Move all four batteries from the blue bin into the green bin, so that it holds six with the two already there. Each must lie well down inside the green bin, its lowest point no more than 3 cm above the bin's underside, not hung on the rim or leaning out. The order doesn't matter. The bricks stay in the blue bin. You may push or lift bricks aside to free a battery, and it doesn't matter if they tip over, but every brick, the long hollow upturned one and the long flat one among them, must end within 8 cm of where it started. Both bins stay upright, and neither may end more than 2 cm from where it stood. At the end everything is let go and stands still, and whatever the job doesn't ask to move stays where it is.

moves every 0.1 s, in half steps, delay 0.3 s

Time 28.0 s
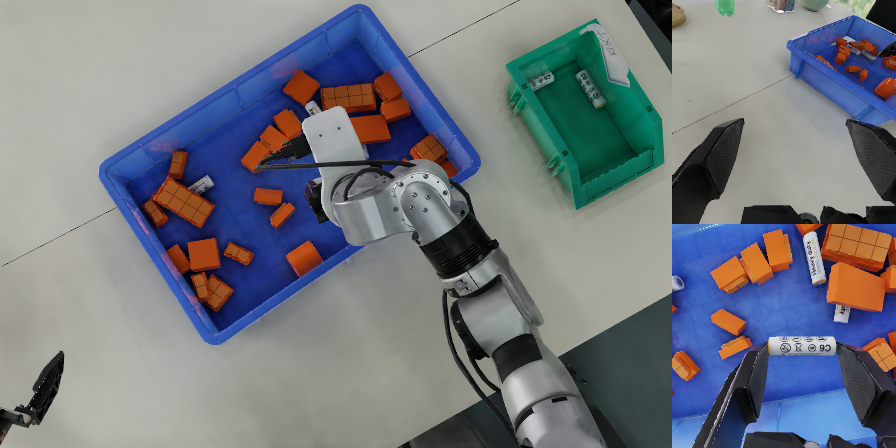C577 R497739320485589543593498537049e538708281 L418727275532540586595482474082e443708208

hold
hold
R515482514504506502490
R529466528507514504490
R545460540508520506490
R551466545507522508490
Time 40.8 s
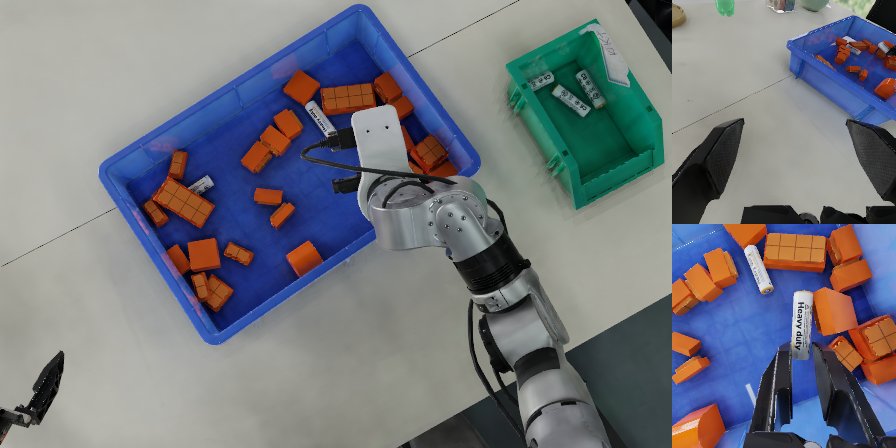C577 R508741325489583555598499521014e546715277 L418727275532540586595482474082e443708208

R496500498
R495500497
R495500497
hold
hold
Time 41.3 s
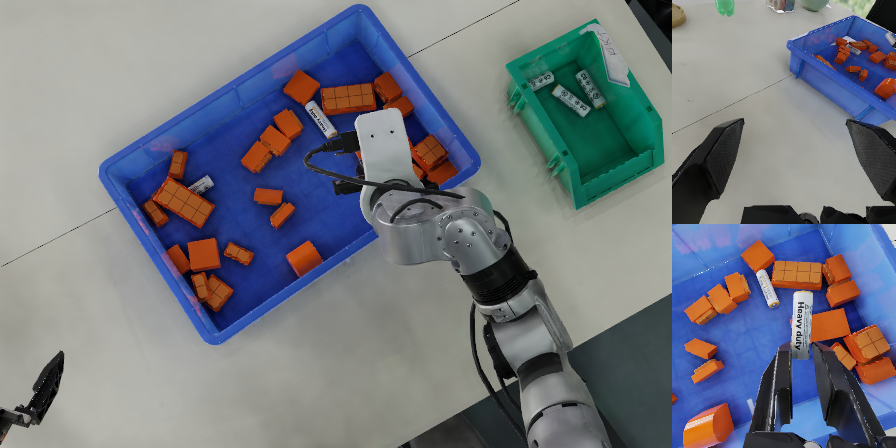C577 R507737325486578561598501521014e547716276 L418727275532540586595482474082e443708208

hold
hold
R521486512503496499490
R540474527506492501490
R561470535507492499490
R565476535504492500490
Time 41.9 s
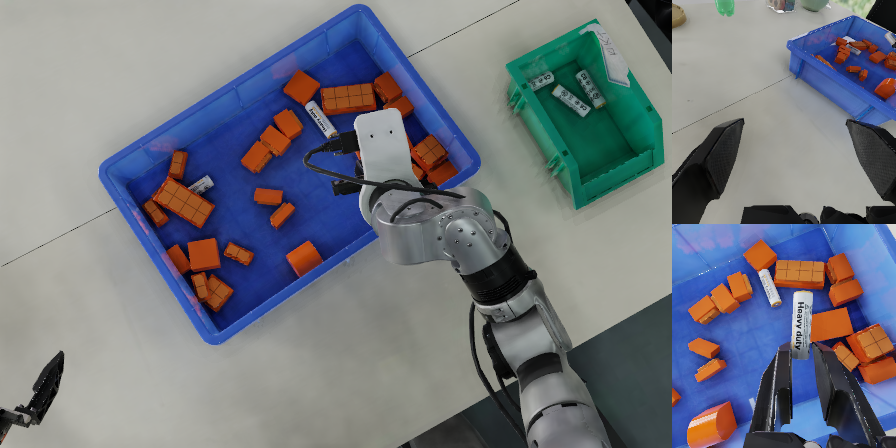C577 R507736325485578561598502522014e548716276 L418727275532540586595482474082e443708208

R569482532501494498490
R574486532500496496490
R577488529497498492490
R582488527498500490490
R585490522495500488490e552448503
